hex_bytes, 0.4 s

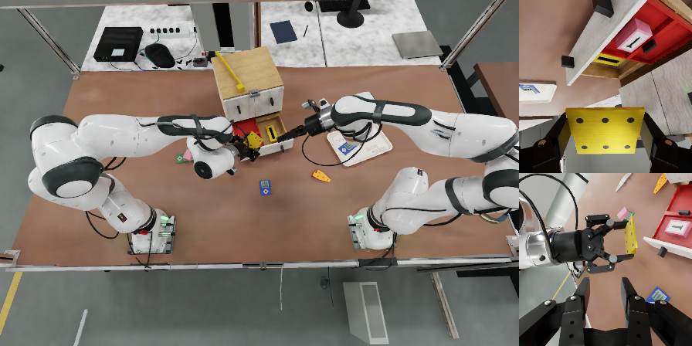R 75 843 531, -84 54 -8, 41 72 56, 40. L -49 954 577, 43 61 66, -75 -16 64, 72. Camera 1192, -2 91 41, 100 2 0

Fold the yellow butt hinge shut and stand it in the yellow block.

8027FD8098008008008BC73A7117EF8607878CBA1F
